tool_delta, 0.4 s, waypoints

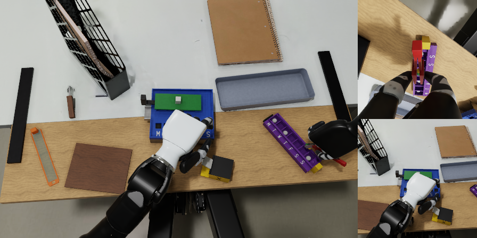R 363 811 294, -8 98 20, -80 6 -59, 13, tips 6 57 209, 13 87 202, -3 54 137, -25 64 135, -47 75 135. L 77 768 321, 72 64 28, 17 -55 82, 21, tips 8 55 192, 17 129 184, 25 88 133, 47 95 126, 69 106 120. Camera 891, 0 91 42, 100 0 0

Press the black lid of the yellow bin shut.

R489524491499498497490t500500500i500501500 L491487496511505493479t502513503i500493498
